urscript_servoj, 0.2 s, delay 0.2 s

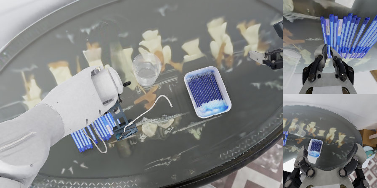R joints -93 -78 117 -118 -59 -32 71, 458 -343 273, 79 22 -57, 28 -96 2, 126. L joints 23 -85 33 -50 121 -39 26, 434 104 22, 0 0 -100, -27 96 0, 8. Camera 171 56 1029, 28 -6 -96, -22 -98 0
servoj([-1.6276, -1.3551, 2.0398, -2.0673, -1.0336, -0.5540, 1.2471]) # right
rq_move(0) # right
servoj([0.3980, -1.4818, 0.5821, -0.8793, 2.1162, -0.6889, 0.4584]) # left
rq_move(239) # left

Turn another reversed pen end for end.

servoj([0.4197, -1.5003, 0.5898, -0.8390, 2.1237, -0.6727, 0.4676]) # left
rq_move(243) # left
